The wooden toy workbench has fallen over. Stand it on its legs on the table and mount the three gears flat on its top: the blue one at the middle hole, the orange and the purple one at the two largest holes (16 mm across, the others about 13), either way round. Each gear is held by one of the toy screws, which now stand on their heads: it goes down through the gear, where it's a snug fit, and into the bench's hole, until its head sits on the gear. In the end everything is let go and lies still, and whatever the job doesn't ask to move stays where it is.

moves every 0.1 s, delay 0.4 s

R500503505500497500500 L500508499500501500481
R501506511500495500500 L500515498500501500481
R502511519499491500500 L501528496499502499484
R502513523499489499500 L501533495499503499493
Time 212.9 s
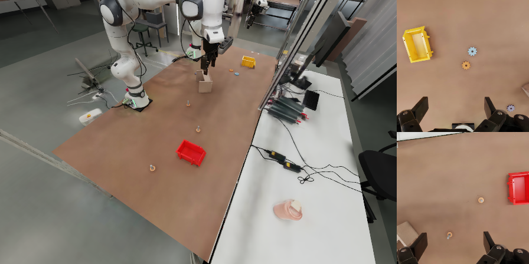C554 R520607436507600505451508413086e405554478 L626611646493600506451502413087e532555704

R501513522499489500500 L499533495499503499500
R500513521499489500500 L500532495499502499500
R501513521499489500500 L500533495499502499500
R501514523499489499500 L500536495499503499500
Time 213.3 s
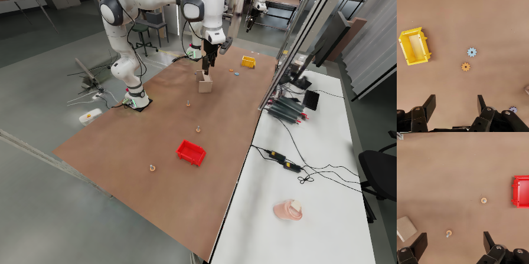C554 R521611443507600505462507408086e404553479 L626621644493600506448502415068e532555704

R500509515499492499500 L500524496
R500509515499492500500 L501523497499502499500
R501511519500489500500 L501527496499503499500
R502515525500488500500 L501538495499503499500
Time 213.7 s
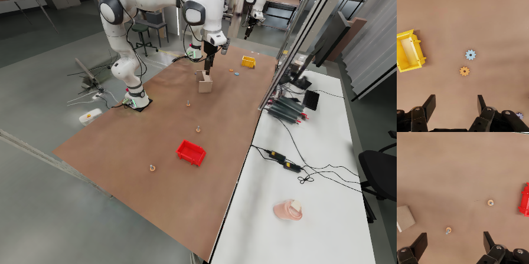C554 R522617453506600505478507403086e402553481 L626635642494600506445501417068e531555704

R501510515500493499500 L501526496
R500509514499493499500 L501522497499502499500
R501510520499489499500 L501526496499503498500
R502515527499488500500 L501538495499503499500
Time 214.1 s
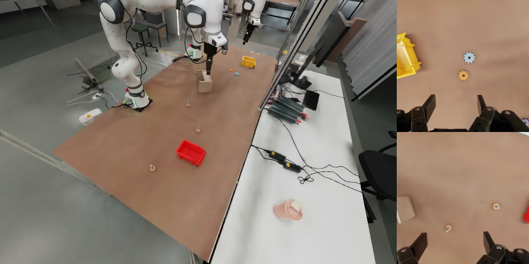C554 R522622461505600506493506400086e401552483 L626647640495600504442501419068e532555704

R501510515499493500500 L501527496
R501509512500492500500 L502521497499502499500
R502511518500489500500 L501525496499503498500
R503515527500488500500 L500538495499503499500
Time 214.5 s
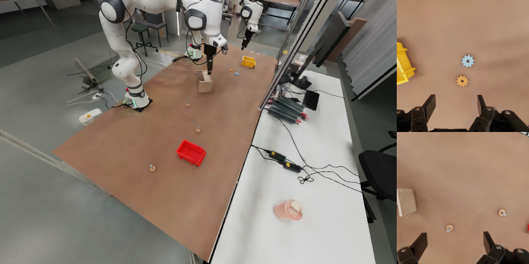C554 R523626470504600505507505400086e401552484 L626659639496600503439500421068e534556702

R503511517499492499500 L501527495
R502509513499493499500 L502522496500502499500
R501511517499490500500 L501525496500503499500
R501515526499488500500 L501538494499503499500
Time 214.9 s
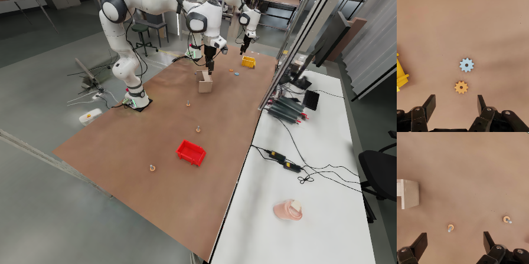C554 R523631477503600506522505402086e401552485 L626671637497600502436500423068e537558700

R502511516499492500500 L502528496
R502510513500492500500 L502522497499502499500
R503510518500490500500 L501525497499503499500
R504514526500488500500 L501537495499503499500
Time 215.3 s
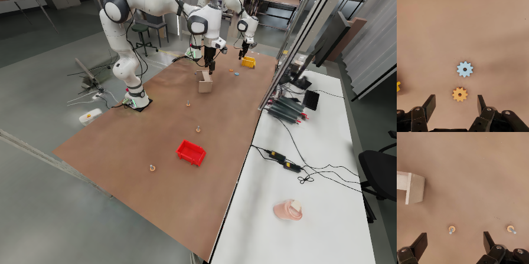C554 R524636486503600505535504407086e402552486 L626683635498600502433500425068e541561698

R502511517499492499500 L501527496
R502511515499491499500 L502521497500501499500
R502514523499487500500 L502524497500502499500
R502515527499488500500 L501530496
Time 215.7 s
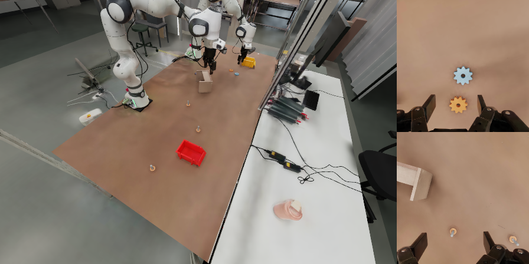C554 R525640494502600505549504413086e404553488 L626695633499600500431499428068e546565695

R504516524499489500500 L502521497
R503515523500486499500 L503508499
R503514524500488500500 L502505500500501499500
R503515525499488500500 L500506501
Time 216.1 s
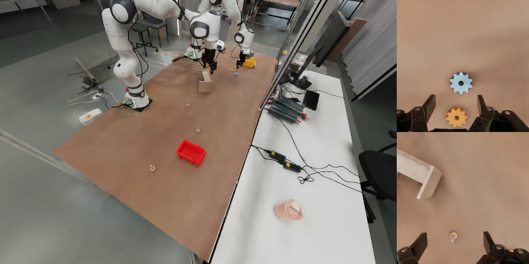C554 R525646503501600504562503421086e407554489 L626706632499600500429499430068e550569692

R504515525499486500500 L501502500
R504514525499488499500
R504515524499488499500
R504515525499486500500
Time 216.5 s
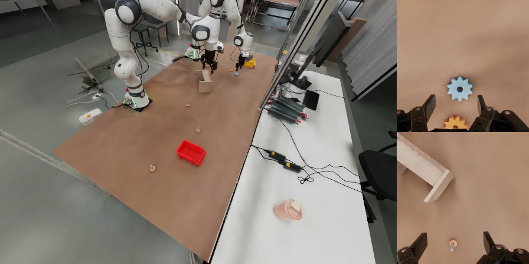C554 R526652513500600504576502435086e410555491 L627709632500600500428500430068e553571691

R503515524499488500500
R504515524499489500500
R504514525499486500500
R504513525500488500500
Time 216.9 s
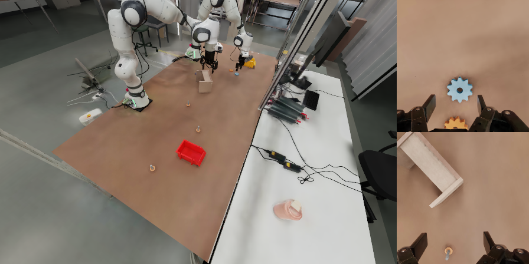C554 R527658524500600503587501451086e415557493 L627709632500600500428500430068e553571691

R505515525499489499500
R504515524499486499500
R503514525499488500500
R504515525500488500500
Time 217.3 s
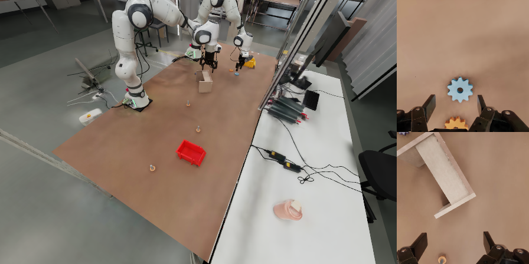C554 R528665536499600502595501468086e420560495 L627708632500600500428500430068e553571691

R506515524499486500500
R503514525499488500500
R503512522499490500500
R504508514500492500500
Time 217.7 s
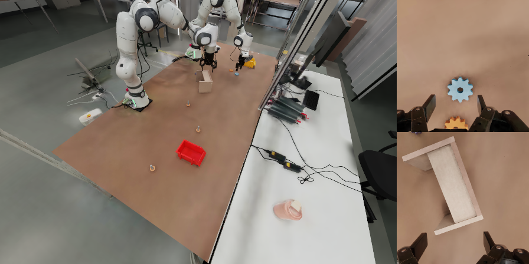C554 R529671545500600501599501487086e426564498 L627708632500600500428500430068e553571691

R503508514500493500500
R502508513499494500500
R502506510499495499500
R502503505500497500500
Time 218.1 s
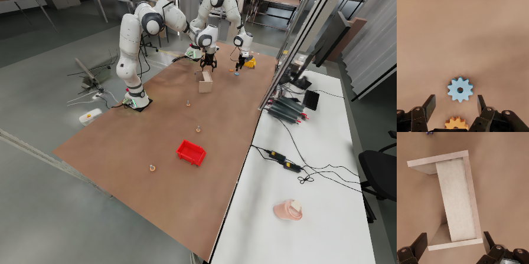C554 R530676554499600500600501502086e431567500 L627708632500600500428500430068e553571691

R502503504500497500500
R502503505500497500500
R501503507500497500500
R501503506500497500500
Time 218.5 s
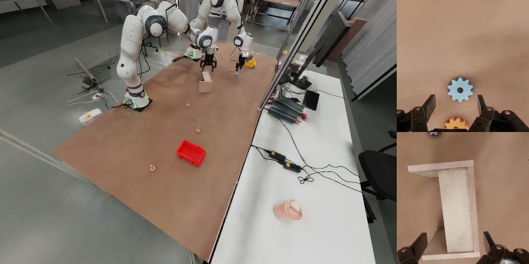C554 R531679559500600500600500510086e433570502 L627708632500600500428500430068e553571691

R502503505500497500500
R501502503
hold
hold
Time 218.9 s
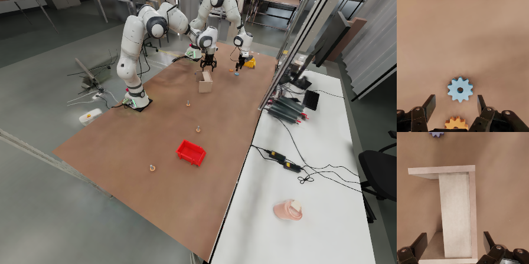C554 R531680561500600500599500514086e434571503 L627708632500600500428500430068e553571691

hold
R500506501
R500511504
R501521506
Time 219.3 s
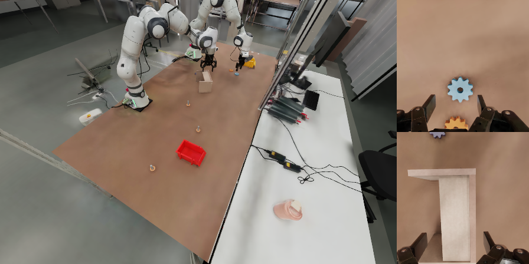C554 R531681562499600500599500516086e435572503 L627708632500600500428500430068e553571691

R502523506499501499500
R502518503
R501513502
R501511500
R501512499
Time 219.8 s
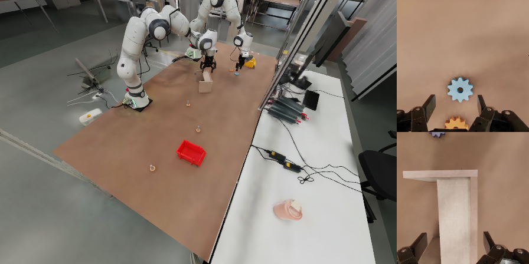C554 R531688564499600500599501515086e437574504 L627708632500600500428500430068e553571691

R501511500
R501507501
R501507500
R501508500
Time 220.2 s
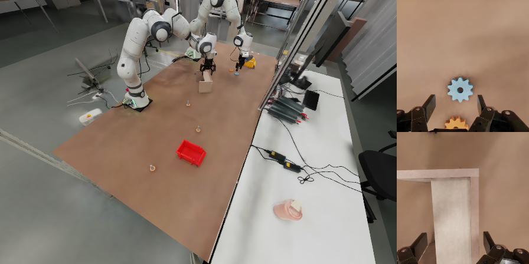C554 R531693564500600499599501515086e439576505 L627708632500600500428500430068e553571691

R501509500
R500505500
R500502500500500500460
R501500500500500500460
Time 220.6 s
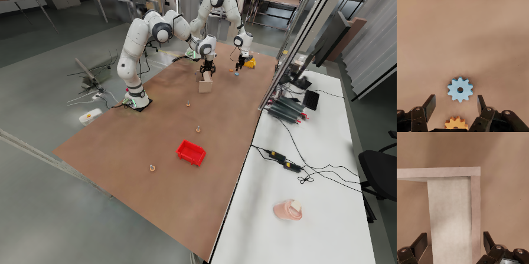C554 R531696564500600499599501515086e440577505 L627708632500600500428500430068e553571691

R501500500500500500460
R500501500500500500460
R500501500500500500460
R500501500500500500460
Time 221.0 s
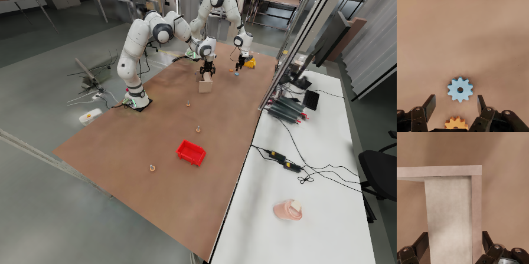C554 R531697564500600499599500515073e441578505 L627708632500600500428500430068e553571691

R500499500 L499505500
R500496500 L498510500
R500491499501502496490 L498518499
R499485498501503492490 L499522498
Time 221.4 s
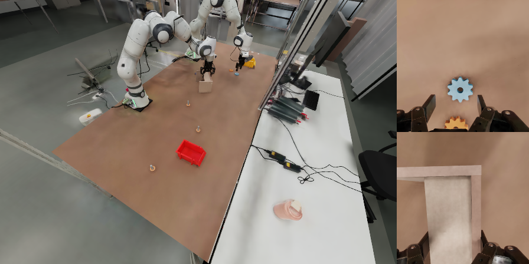C554 R531697564500600499599500515073e441578505 L627708632500600500428500430068e553571691

R497481497501504486490 L500521498
R495482496501505484490 L501518498
R497485497501506482490 L502512499
R497487495501506481490 L502509499
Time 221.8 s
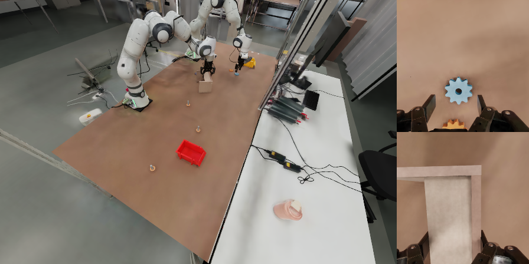C554 R532695564505600500599495513073e438575505 L626714632500600500428500430068e554573690

R498487497501506480490 L502505499500499500460
R495488497501506481490 L502503499500499500460
R497489497500506481490 L501501499500500500460
R498489498499506481490 L501501499500500500460
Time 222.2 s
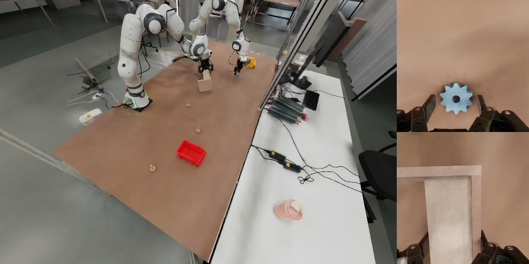C554 R531689563528596500596472505073e428567505 L626720632500600500428500430068e557576688

R498492498499506481490 L501501499500500500460
R498493499499506480490 L501501499500500500460
R498494498498506480490 L500501500500500500460
R498494499498506480490
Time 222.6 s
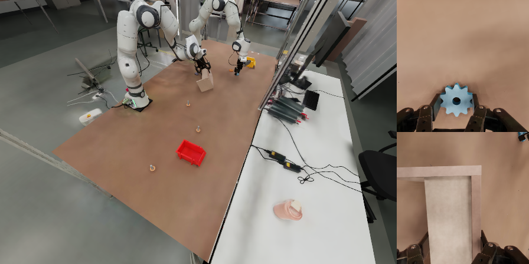C554 R529686562552585497585448497073e421563509 L626721632500600500429500430052e557577688

R498496501498505480490
R498499501498505481490
R499502500497506481490
R498503502497506481490
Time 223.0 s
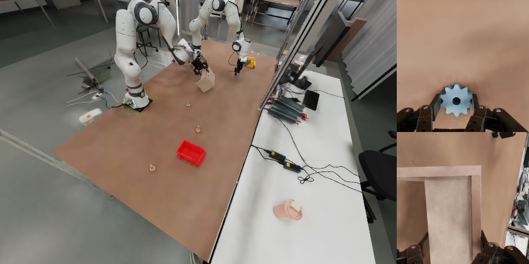C554 R528685561572568489568427492073e417563515 L626721632500600500429500430052e557577688

R499504502496506481490
R499506502496505482490
R500507502495506482490
R500508503495505481490
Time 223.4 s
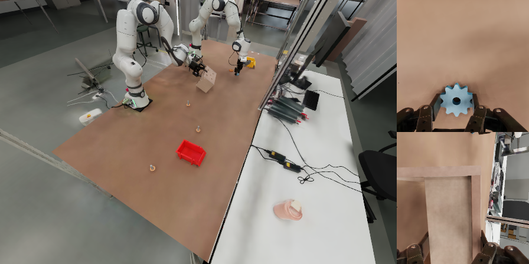C554 R527687561586546480545411491073e416567523 L626721632500600500429500430052e557577688

R500509503495506482490
R500508503496505486490
R502503502497504490490
R502501501498502493490
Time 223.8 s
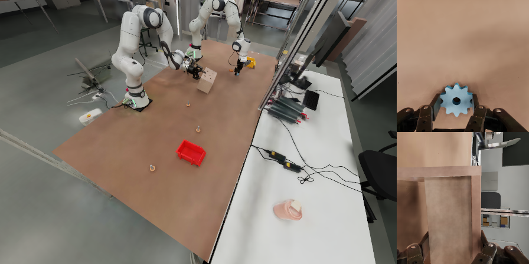C554 R526691561593521470521402495073e418576535 L626721632500600500429500430052e557577688

R500501500498502494490
R499503501498502494490
R500500502499502496490
R500500501
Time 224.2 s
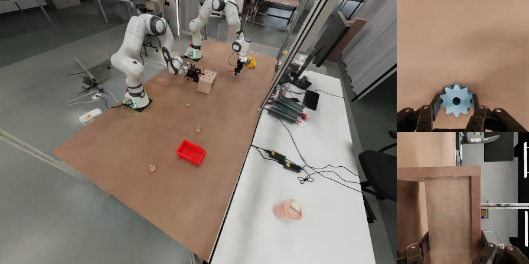C554 R526695561593506465506400499073e419587545 L626721632500600500429500430052e557577688

R501499499
R500500499
R500500499
hold
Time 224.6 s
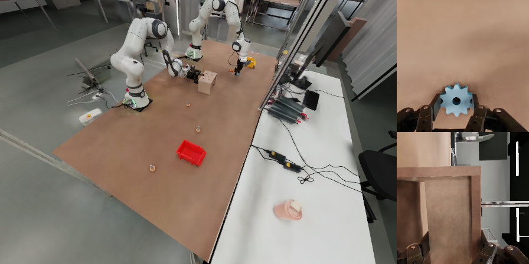C554 R526697562593501463501400500073e420592547 L626721632500600500429500430052e557577688

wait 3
R500500500500500499514 L500497500
R500500500500500499514 L500493500
R497500502500500500514 L497482497
R493501504500500501508 L494473495500501500490
R486501506 L484471489500503500490
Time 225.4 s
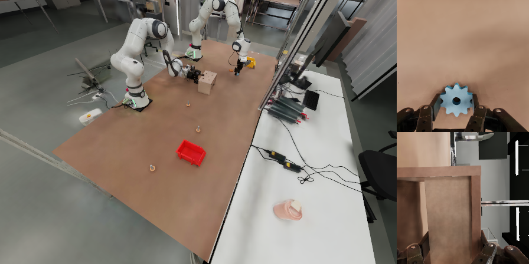C554 R526697562593500463501400500073e420592548 L626721632500600500429500430052e557576688

R482500505 L478476485499504500490
R482500505 L478481485499503500490
R485497503502501501500 L480481485500503500490
R487495501503501501500 L478481484500504501490
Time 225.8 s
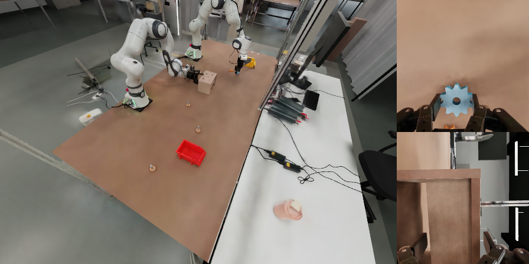C554 R524697563593500463501400501086e419592548 L624712629500600500428501431052e553573689

R487493501504502502500 L474480480500504501490
R490496501503501502500 L483485488
R494491498504503503500 L484485489500502500490
R495485495506504505500 L481484486500504500490
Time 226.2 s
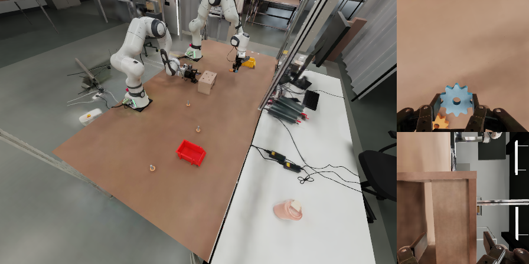C554 R518696565592501462501400499086e417590548 L614705622500600500423500436052e547568689

R495480494509505507500 L473479480500505500490
R495487496506503505500 L482484488
R495492492505504505500 L485486490500502500490
R494494490507505506500 L481485487500504500490
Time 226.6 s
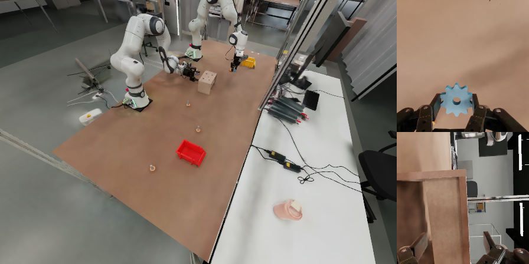C554 R515692564591507458505400493086e415585545 L606700616500600499420500439052e543565689

R495486488510506507500 L473478480500505500490
R497488491507504505500 L482483487
R494498487506504505500 L485487489500502500490
R491504483508505506500 L481485486500503500490
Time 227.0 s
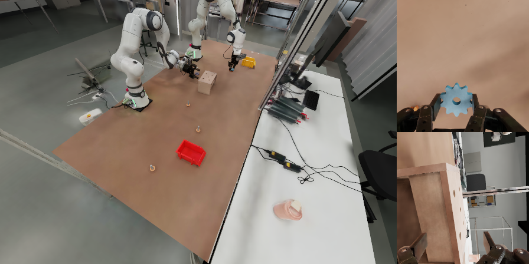C554 R514686562587518454511402483086e414576538 L598694609500600499417500444052e539563689

R491499478510506507500 L473479480500504500490
R495497485507503505500 L483483488
R493502485506503505460 L485489488500503501490
R490505482508505506460 L479491484500504501490
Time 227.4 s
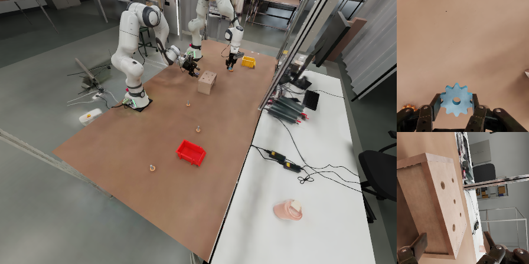C554 R512684556581529450517406472086e412570530 L590688603500600500415500448052e534561689

R490502475510507507460 L470487477500505500490
R494499484506503505461 L482490486
R493503486506503505471 L486494489500502500490
R492505483508505505481 L481497485500503500490
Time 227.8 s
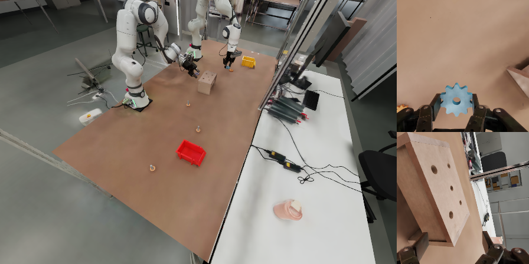C554 R510683549575541449522411461073e411564523 L581683596500600499412500452052e531560689

R492501475510506507490 L470496476500504500490
R494500484507503505500 L480497484
R492502486506504505500 L485497487500503500490
R490504484507505506500 L481498484500504500490
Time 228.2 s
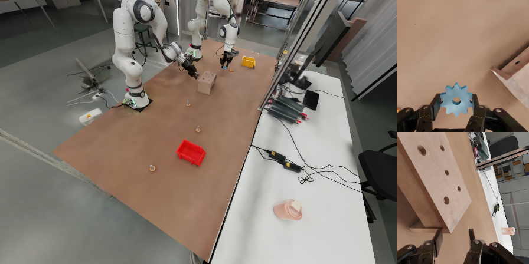C554 R507684541568551448525417450035e409560516 L572681589500600499410500457052e529560687

R491502477510506507500 L470498476500505500490
R494499483508504504500 L481498484
R492502485506504505500 L485497486500502500490
R491504485508505506500 L480497483500503500490
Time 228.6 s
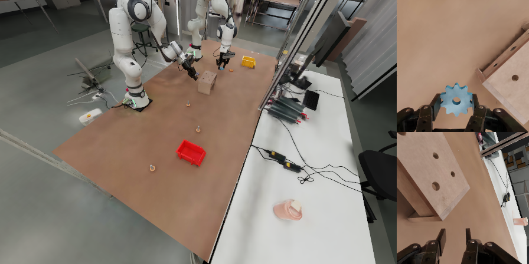C554 R505684533561561449527424441034e406557509 L563681582500600499408500461052e528561684

R491501478510506507500 L469497476501505500490
R494499484507503505500 L481498484
R491502486506503505500 L486497486500502500490
R491503484508505506500 L481498483500503500490
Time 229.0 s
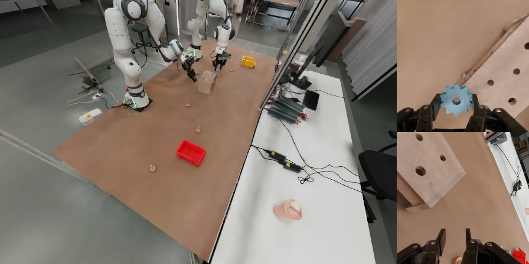C554 R502684526552571452528433431034e403554503 L553681574500600499406499466052e528563680

R491501476511506507500 L470498476500505500490
R494500486507504504500 L482498485
R491502484508505506500 L489500489500502500490
R489503477511507508500 L487504488500502500490
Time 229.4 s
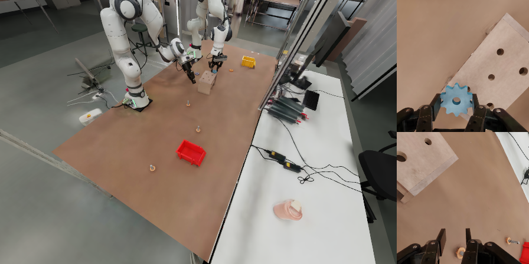C554 R500684518543579457528443423034e399552497 L544681567500600499404499471052e527565676

R493500477510505507500 L485504488
R491500478510505506500 L494503494
R487503479512508508500 L503501500
R492501480510505507500
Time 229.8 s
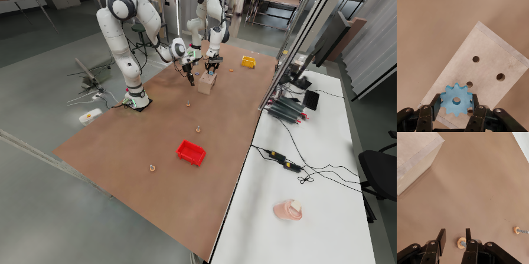C554 R497685509532588464525455414034e396551491 L536682561499600500403499475052e526568671

R493501479511505506500
R489507480513508509500 L501497499
R491514475515509510500 L501497500
R495517482512507508500 L501498500
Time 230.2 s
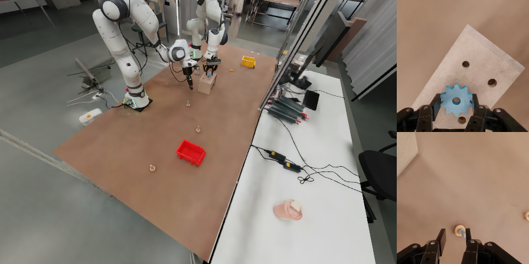C554 R494684497521594475522470407034e392550485 L534685559499600500403500475052e526570669

R496518496508505506500
R500516499506504504500
R501513498505503502500
R500513499504502502500
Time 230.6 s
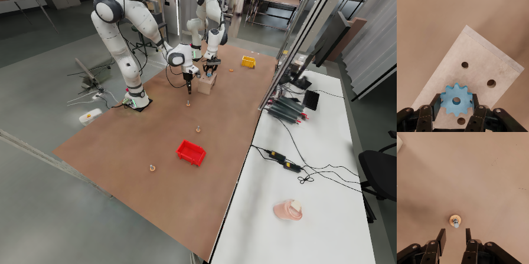C554 R489689489507599490513489402034e393551483 L534684559500600500403500475052e526570669

R501511499503502502500
R501508500503502501500
R501506500
R500507500502501500500
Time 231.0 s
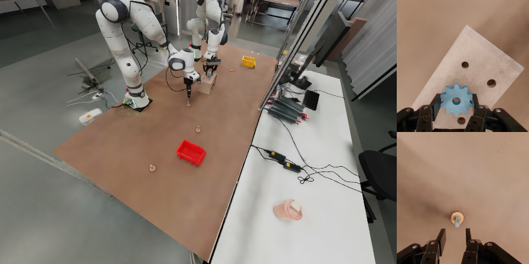C554 R489695487501600496510496401034e398551485 L534684559500600500403500475052e526570669

R500508500
R501509500
R501505500
R501502501
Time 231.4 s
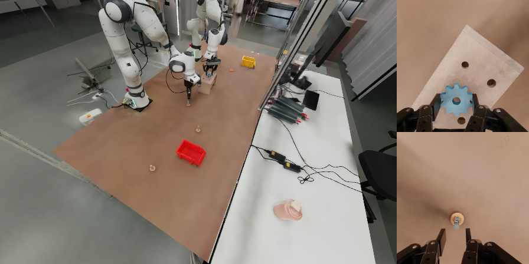C554 R489697487500600499508499400034e402552487 L534684559500600500403500475052e526570669

hold
hold
R500505502 L499501498
R499510502501501500500 L499502495
